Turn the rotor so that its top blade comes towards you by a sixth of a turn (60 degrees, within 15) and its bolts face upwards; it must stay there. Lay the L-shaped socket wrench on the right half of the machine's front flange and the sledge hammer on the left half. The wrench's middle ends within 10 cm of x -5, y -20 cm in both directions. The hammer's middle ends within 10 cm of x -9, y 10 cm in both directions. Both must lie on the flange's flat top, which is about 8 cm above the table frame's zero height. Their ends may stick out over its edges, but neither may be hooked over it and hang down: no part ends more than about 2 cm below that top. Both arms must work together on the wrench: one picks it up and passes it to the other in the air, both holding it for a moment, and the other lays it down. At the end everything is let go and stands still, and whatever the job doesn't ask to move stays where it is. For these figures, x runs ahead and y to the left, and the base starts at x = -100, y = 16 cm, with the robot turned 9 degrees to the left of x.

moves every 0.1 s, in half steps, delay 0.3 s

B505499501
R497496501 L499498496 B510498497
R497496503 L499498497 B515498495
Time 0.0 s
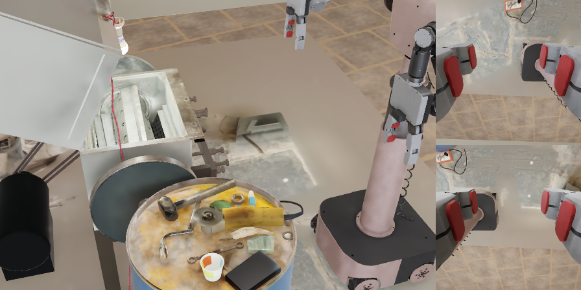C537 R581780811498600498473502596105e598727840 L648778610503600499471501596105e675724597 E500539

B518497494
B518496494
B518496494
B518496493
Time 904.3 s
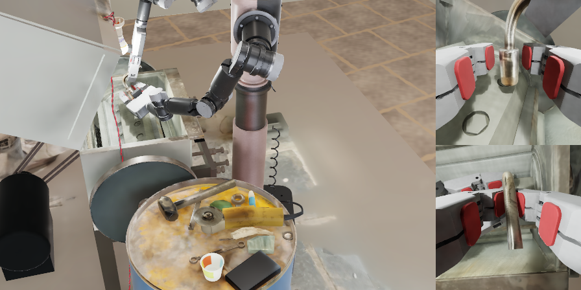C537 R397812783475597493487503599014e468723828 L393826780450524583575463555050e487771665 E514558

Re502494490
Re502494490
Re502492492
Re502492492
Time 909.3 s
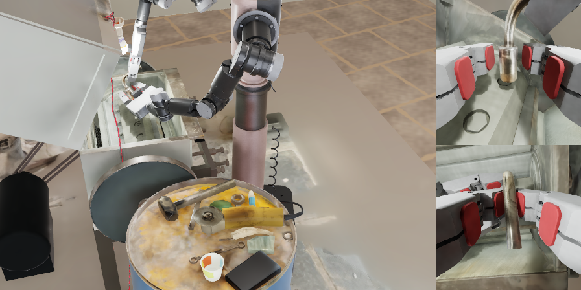C537 R397812783475597494487503599014e468723828 L394826780450524583575463555050e487771665 E514558

Re502492492
Re502492492
Re502492490
Re502494490
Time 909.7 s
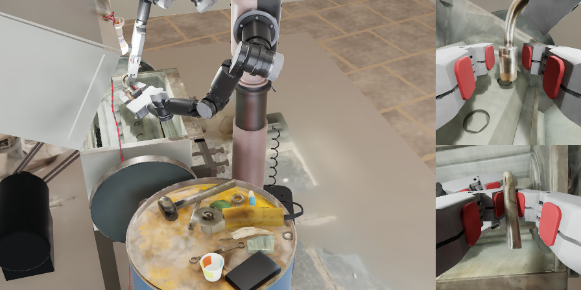C537 R397812783475597494487503599014e468723828 L394826780450524583575463555050e487771665 E514558

Re502492490
Re502492492
Re502492492
Re502492490
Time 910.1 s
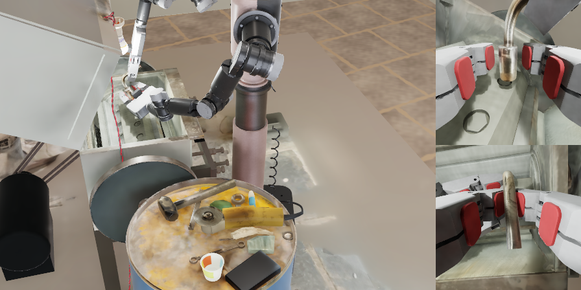C537 R397812783475597494487503599014e468723828 L394826780450524583575463555050e487771665 E514558

Re502490492
Re502490492 L500498502
Re502492492 L499498504
Re502492492 L497500503
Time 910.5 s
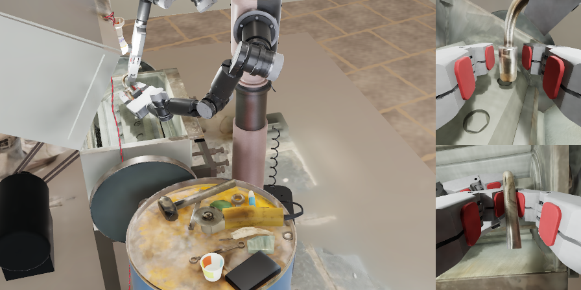C537 R397812782475597493487503599014e468722828 L394826780450524583575463555050e487771665 E514558

Re502492490 L497500503500500500496
Re502492492 L497498503
Re502492492 L498498502500500500494
Re502494490 L498498500500500500495
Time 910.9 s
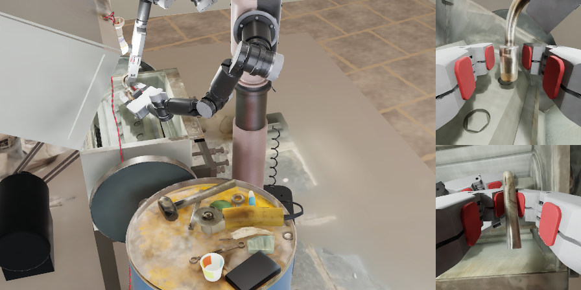C537 R397812782475597493487503599014e468722828 L393827780450524583575463555050e487771666 E514558

Re502494490
Re502492492
Re502492492
Re502494490
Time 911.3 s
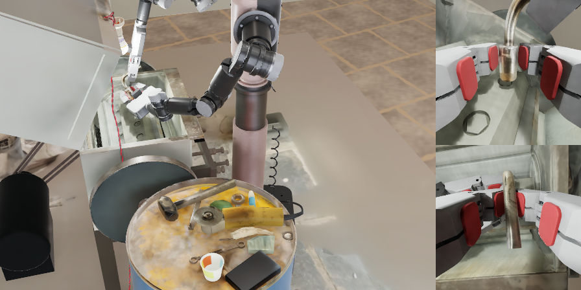C537 R397812783475597494487503599014e468722828 L393827781450524583574463555038e487770666 E514558

Re502494490
Re502494492 L500500500500500500496
Re502494492
Re502492490 L500498500500500500509
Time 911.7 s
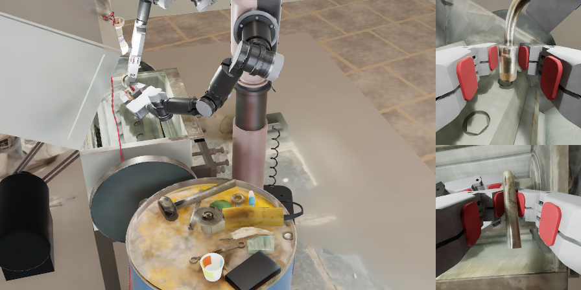C537 R397812783475597493487503599014e468722828 L393827781450524583575463555038e487770666 E514558

Re502492490
Re502494490
Re502494490
Re502492492 L500500500500500500496
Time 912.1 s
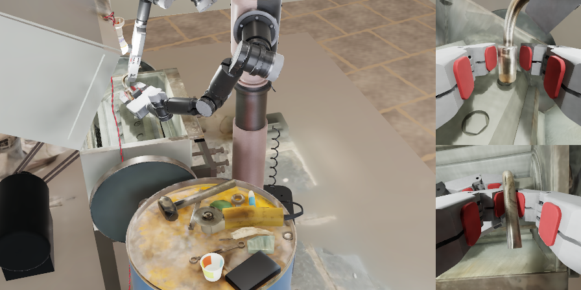C537 R397813783475597493487503599014e468722828 L393827781450524583575463555034e487770667 E514558

Re502492492
Re502494490 L500498500500500500507
Re502494490
Re502492492
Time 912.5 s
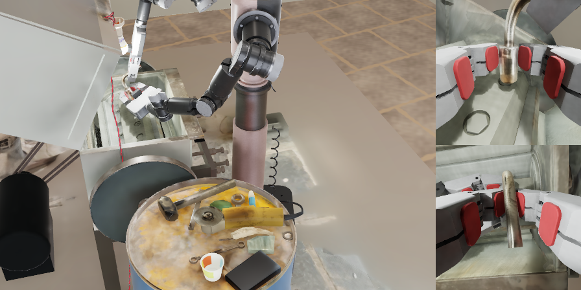C537 R397812782475597493487503599014e468722828 L393827781450524583575463555029e487770667 E514558

Re502492492
Re502494490
Re502494490
Re502492492 L500498500500500500496
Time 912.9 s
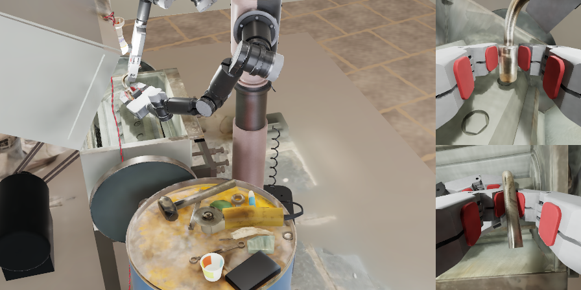C537 R397812783475597494487503599014e468722828 L393827781450524583574463555029e487770667 E514558

Re502492492
Re502494490 L500500500500500500507
Re502494490
Re502492492
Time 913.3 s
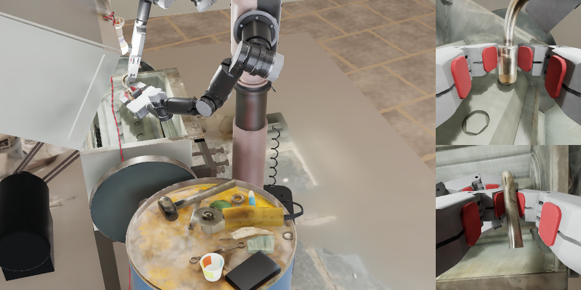C537 R397812782475597493487503599014e468722828 L393827781450524583575463555023e487770667 E514558

Re502492492 L500498500500500500506
Re502494490
Re502494490
Re502492492
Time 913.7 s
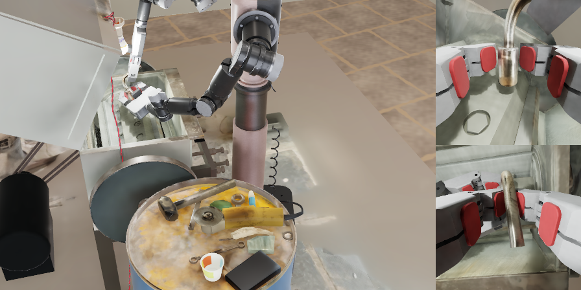C537 R397813782475597493487503599014e468722828 L393827781450524583575463555024e487770667 E514558

Re502492492
Re502494490
Re502494490
Re502492492
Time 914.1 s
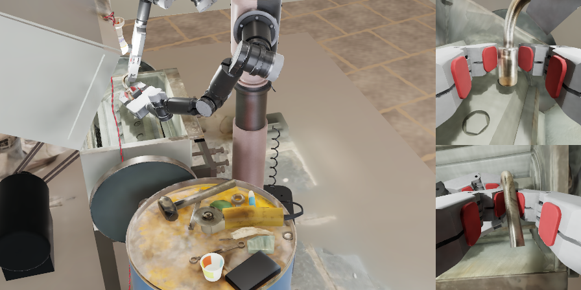C537 R397813783475597494487503599014e468722828 L393827781450524583575463555024e487770667 E514558

Re502492492
Re502494490
Re502494490
Re502492492
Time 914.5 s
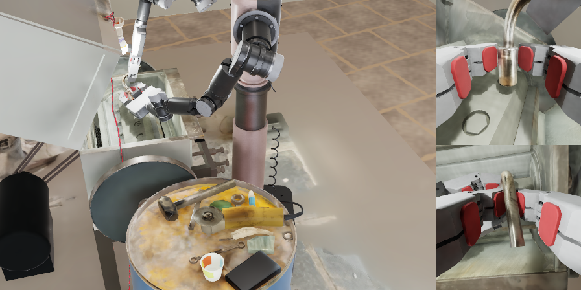C537 R397813783475597494487503599014e468722828 L393827781450524583575463555024e487770667 E514558

Re502492492
Re502494490
Re502494490
Re502492492
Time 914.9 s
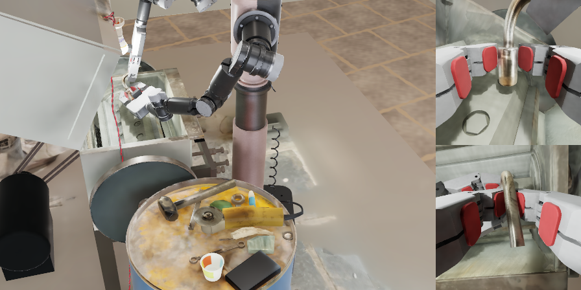C537 R397813783475597494487503599014e468722828 L393827781450524583575463555024e487770667 E514558

Re502492492
Re502494490
Re502494490
Re502492492
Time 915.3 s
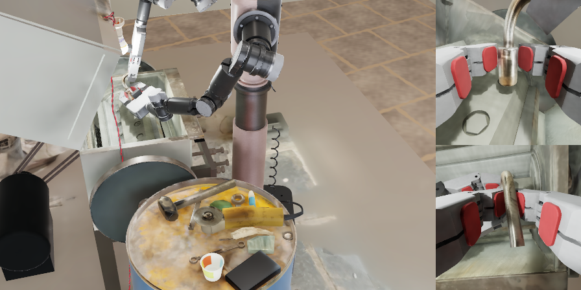C537 R397813783475597494487503599014e468722828 L393827781450524583575463555024e487770667 E514558

Re502494492
Re502494490
Re502494490
R502500500500500498506e502490492
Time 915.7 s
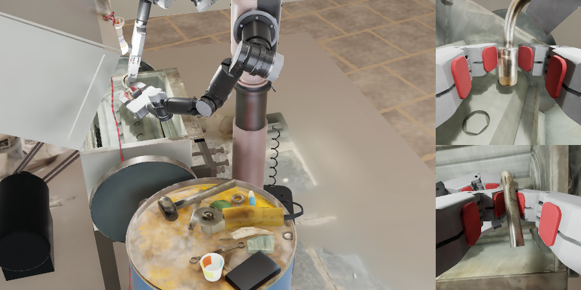C537 R397813783475597494487503599014e468722828 L393827781450524583575463555024e487770667 E514558

R500500500500500498506e502490492
hold
hold
hold
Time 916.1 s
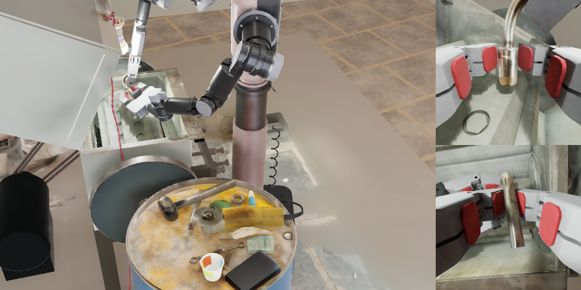C537 R397812783475597494487503599019e468721828 L393827781450525583575463555024e487770667 E514558

hold
hold
hold
hold
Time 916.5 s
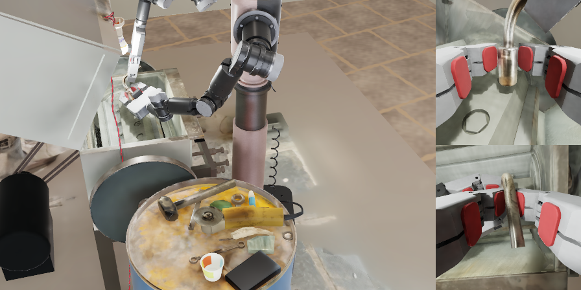C537 R397812783475597494487503599019e469721827 L393827781450525583574463555024e487770667 E514558

hold
R500498500500500500515
R500498500500500500515
hold
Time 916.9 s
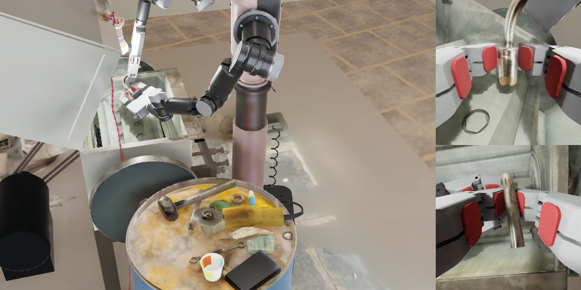C537 R397812783475597494487503599019e469721827 L393827781450525583574463555024e487770667 E514558

hold
hold
hold
R502496500500500500519
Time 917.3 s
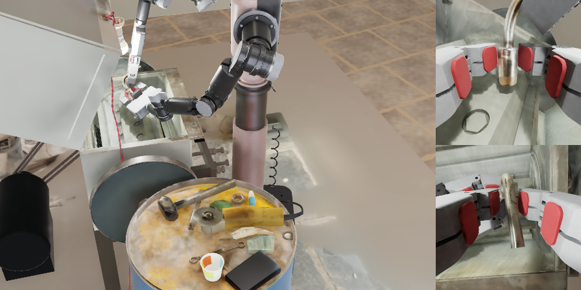C537 R397812783475597494487503599034e469721827 L393827781450525583574463555024e487770667 E514558

R504492501500500500520
R504484501500500500518
R503478503500500500513
R511456506
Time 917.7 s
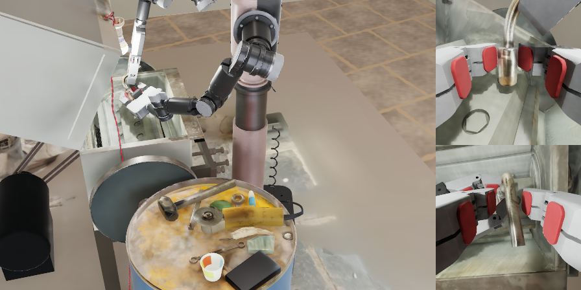C537 R397812782475597494487503599049e468721827 L393827781450525583574463555024e487770667 E514558

R520436510
R516436510e499484506
R512444509500500498500e502472492
R515446505501500496500
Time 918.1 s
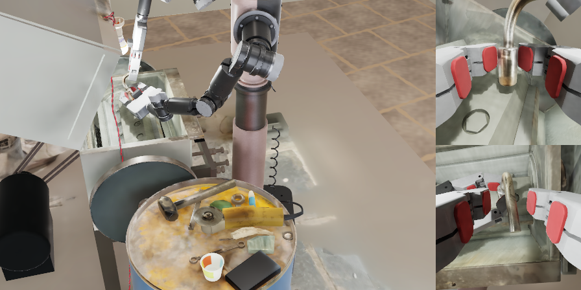C537 R399806783476597494487503599064e468720829 L393827781450525583574463555024e487770667 E514558

R515444505501500496500
R518448528501500494500
R524450552501500494500
R524452560501500494500
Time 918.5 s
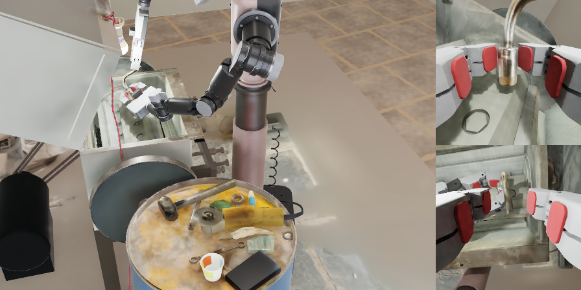C537 R403792786478597495487503599064e468714830 L393827781450525583574463555024e487770667 E514558

R522454560501500494500
R513474546
R503492531
R504500528e496502530
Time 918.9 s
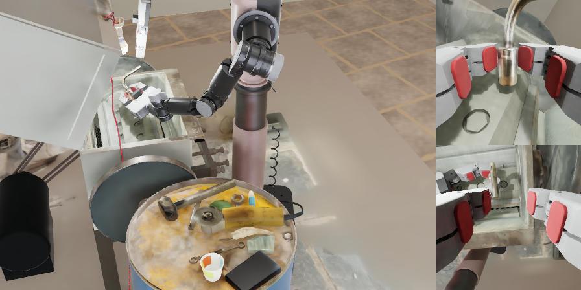C537 R408783795482598496487502599064e467709834 L393827781450525583574463556024e487770667 E514558

R504502528500500498500e496500528
R504500529
R503500523
R503500523500498500500
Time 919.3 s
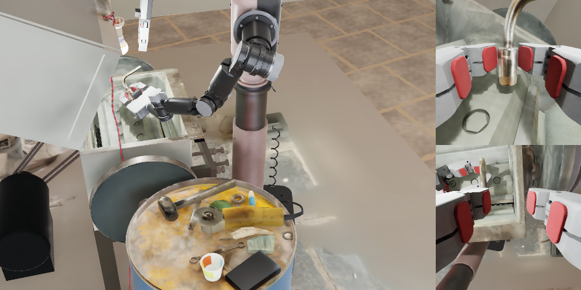C537 R411780803484599496486502599064e466709842 L393827781450525583574463555024e487770667 E514558

R504500528
R504500528
R504500528500500498500
R504500528
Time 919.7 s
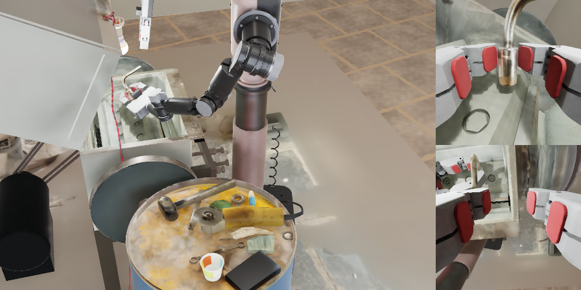C537 R411780809484599496486502599064e466710846 L393827781450525583574463555024e487770667 E514558

R503500523
R503500523500498500500
R505500526
R504500528
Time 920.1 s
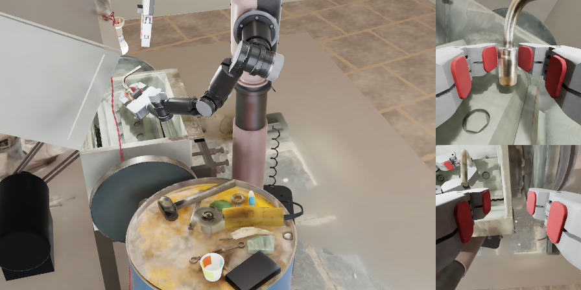C537 R412780814485599496485502599064e465712850 L393827781450525583574463556024e487770667 E514558

R503500525500498498500
R503500523
R504500521
R503500517
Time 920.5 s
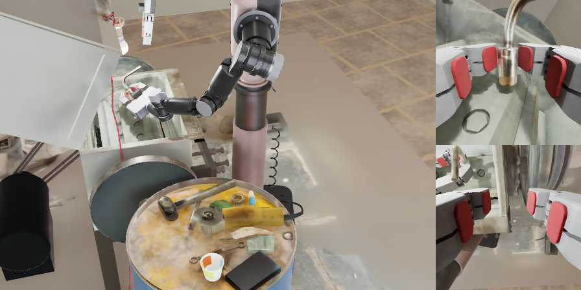C537 R413781820486599496484502599064e466714855 L393827781450525583574463556024e487770667 E514558

R503500515
R503500515
R501500515
R501500513
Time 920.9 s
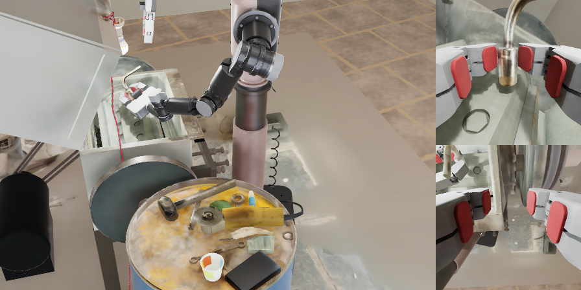C537 R414781824486599496484502599064e466714858 L393827781450525583574463556024e487770667 E514558

R502498511
R502498511502498500500
R502500509
R500500508
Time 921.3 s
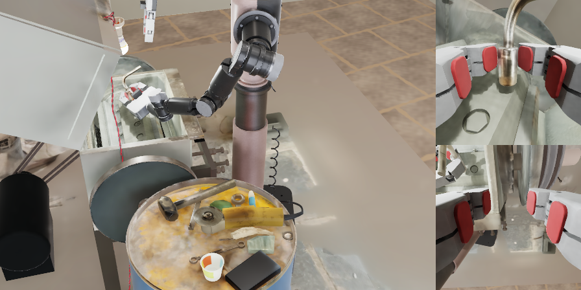C537 R414781827486599496483502599064e466715860 L393827781450525583574463556024e487770667 E514558

R500500508
R501500506
R503500507
R501498506
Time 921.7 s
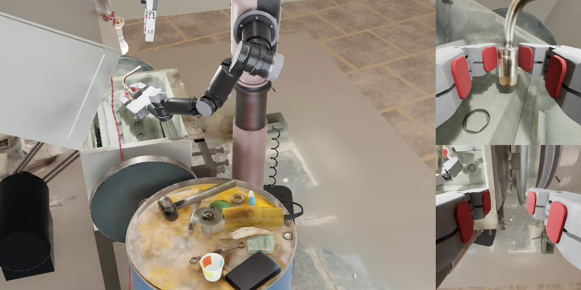C537 R415781829486599497483501598064e466715861 L393827781450525583574463556024e487770667 E514558

R501498504
R501500504
R501500506
R501498506
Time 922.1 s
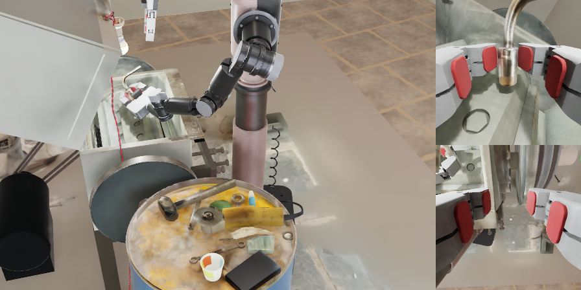C537 R415781830486599497482501598064e467716862 L393827781450525583574463556024e487770667 E514558

R501498504
R501500504
R501500504
R501500504
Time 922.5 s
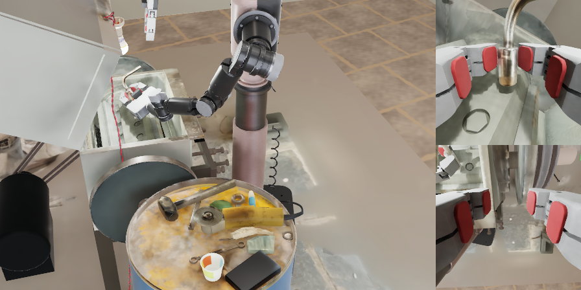C537 R415781831486599497483501598064e467716863 L393827781450525583574463556024e487770667 E514558

R499498504
R501498504
hold
hold
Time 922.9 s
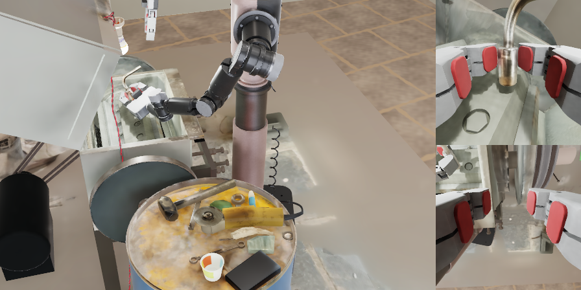C537 R415781832486599497482501598064e467716864 L393827781450525583574463556024e487770667 E514558

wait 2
L503482497
L506464493
L519462498
L517464496
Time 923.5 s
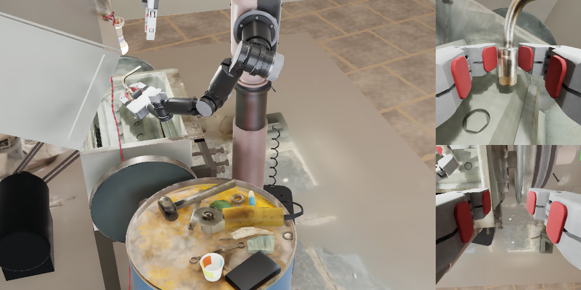C537 R415781832486599497482501598064e467716864 L393826780450525583574463556024e486770665 E514558

L532464486492502500500
L544460477488502499500
L554466467483502494500e458436428
L557456463483500492500e489448434
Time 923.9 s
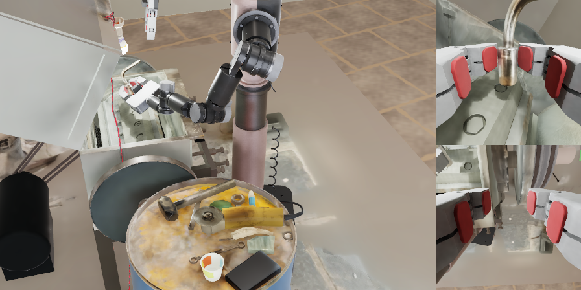C537 R415781833486599497482501598064e467716864 L395817779450524583574463556024e480768650 E514558

L566444461486496497500e509452437
L548464475491500494500e513456466
L513490495
R500508500 L498496498
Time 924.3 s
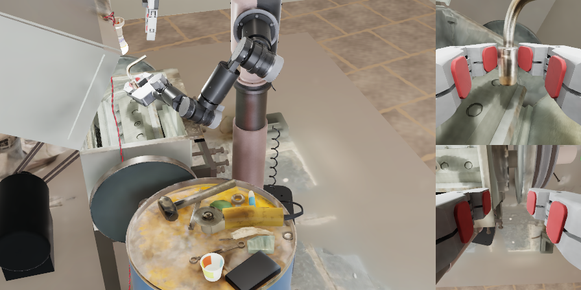C537 R416781832486599496482501598064e467716865 L402809774449531580574469559024e473757640 E514558

R498514500
R500514500
R500510500
R500506500
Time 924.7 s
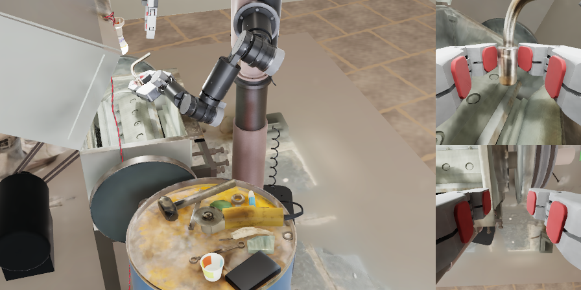C537 R416779832486599496482501598064e467713865 L407807771450535579573468560024e474752636 E514558

hold
hold
hold
hold
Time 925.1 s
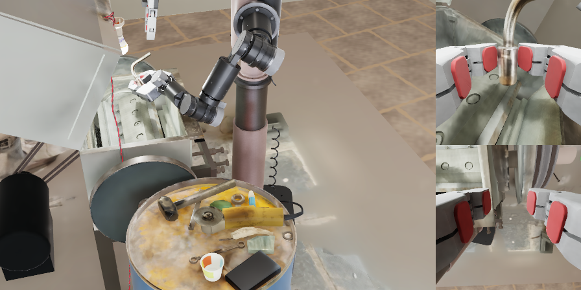C537 R416781832487599496482501598064e467714865 L407807771450535579573468560024e474752636 E514558

L500498502e500500502
L501490504502500502500e502502500
L502480509505502503500e504504501
L505474515508502502500e504504501
L504466517510502502500e506506501
L510456521513506505500e506508499
L512454521513506505500e508508500
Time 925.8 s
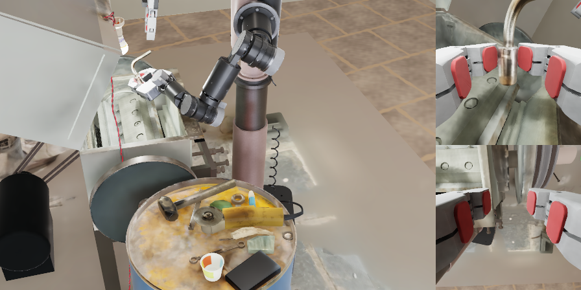C537 R416781832486599496482501598064e467714865 L407805772450532580574468559024e475752636 E514558

L515450524513508507500e508508502
L521446525515510507500e510510502
L526448524515510505500e510512500
L528450522515512505500e510512500
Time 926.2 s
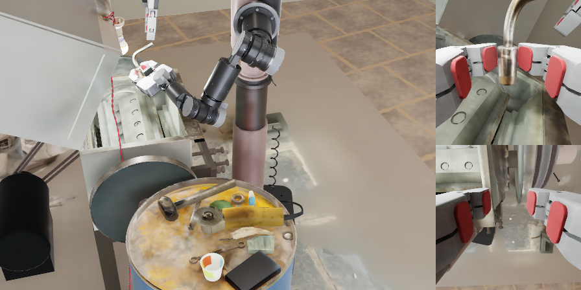C537 R416781832487599496482501598064e467714865 L408796776452524584577465554024e476754636 E514558

L532452521513512505500e512512501
L535456518511512504500e515514499
L539460517509514506500e516516499
L540470513505514505500e516516499
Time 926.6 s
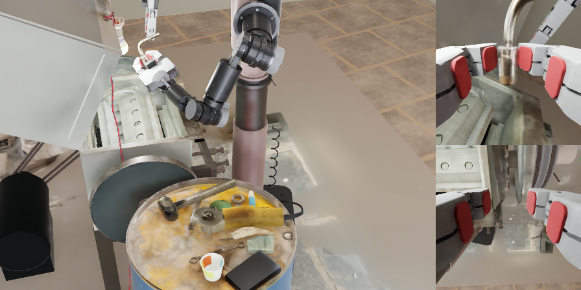C537 R416781832486599496482501598064e467714865 L415783782460510591584464541024e479757636 E514558

L541478511503514505500e518516500
L537486508501514504500e518516502
L531496500498512502500e518514502
L525504497496510501500e518514500
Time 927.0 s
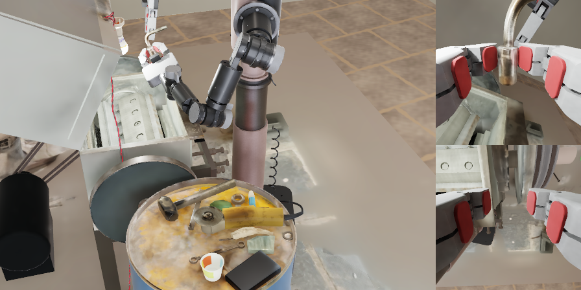C537 R416781832486599496482501598064e467714865 L422776786468503595588463531024e481759636 E514558

L519512496493508503500e516512501
L512518492492506500500e516512501
L504522489489504502500e516512501
L495526485488500499500e516510499
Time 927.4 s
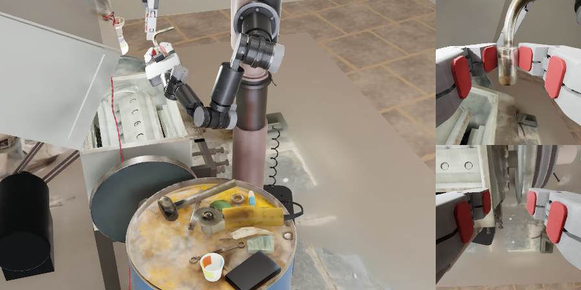C537 R416781832486599496482501598064e468714865 L431776786479505598591466522024e486763636 E514558

L490530481488498499500e516510499
L486530479488496499500e516510499
L481528475488494497500e515508499
L479526475490494500500e512508501
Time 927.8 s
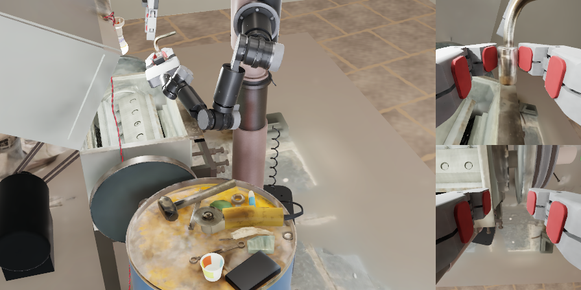C537 R416781832486599496482501598064e468714865 L431782783481514597592468523024e489766636 E514558

L476524477490492500500e512506501
L476522477490492498500e510506502
L480518479492494498500e508504502
L483512484494494499500e506502501
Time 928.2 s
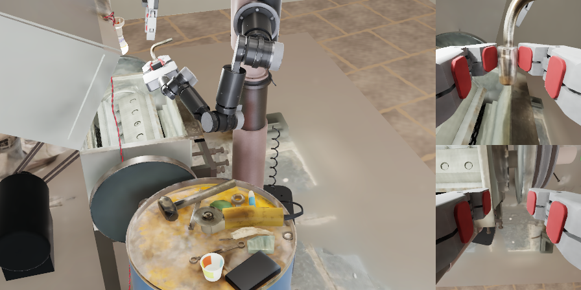C537 R416781832486599496482501598064e468714866 L427789778477523595590469530024e492767636 E514558

L488508489e504502501
L493504494498498500500e502500500
L497498497e502500500
hold
